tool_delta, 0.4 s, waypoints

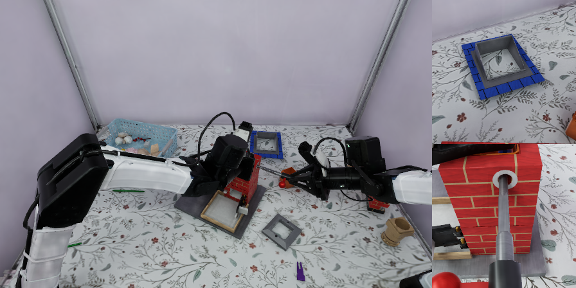R 217 531 482, -78 46 42, 48 3 88, 18. L 83 504 555, 45 36 82, 88 1 -48, 36. Camera 678, 0 64 77, 100 1 0

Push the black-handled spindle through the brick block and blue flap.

R508501508500499500487 L500500500500500500488
